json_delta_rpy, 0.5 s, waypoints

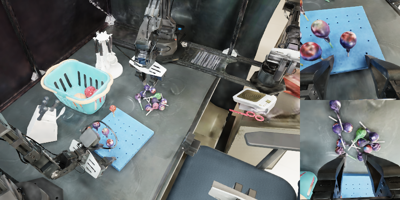R -92 -124 96, -2 -17 -99, -99 11 0, 32. L -88 188 24, -24 -79 -57, -95 30 -2, 63. Camera -426 516 782, 31 -60 -73, -89 -46 1

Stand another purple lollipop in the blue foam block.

{"right": {"position": {"x": 27.5, "y": -118.9, "z": -31.0}, "rotation": {"roll": 30.5, "pitch": -0.5, "yaw": 1.5}, "grip": 0.69}, "left": {"position": {"x": 3.9, "y": 6.7, "z": -10.6}, "rotation": {"roll": 2.6, "pitch": -0.6, "yaw": 0.5}}}
